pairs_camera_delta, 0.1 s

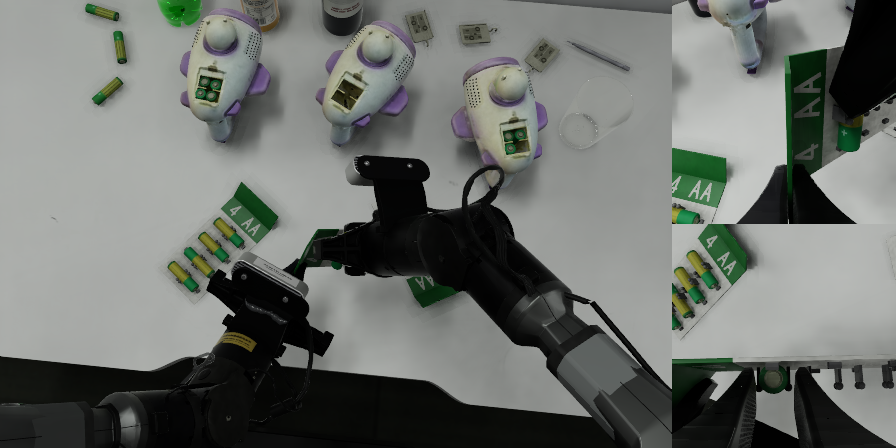R 18 28 734, -42 6 90, 91 0 42, 19. L -47 55 744, 34 -55 76, 87 49 -3, 1. Camera 863, 0 -25 -97

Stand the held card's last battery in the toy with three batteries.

R: position x=+0 y=+0 z=+0 grip=-1 | L: rotation rx=+0.0 ry=+0.0 rz=+0.1 grip=-1
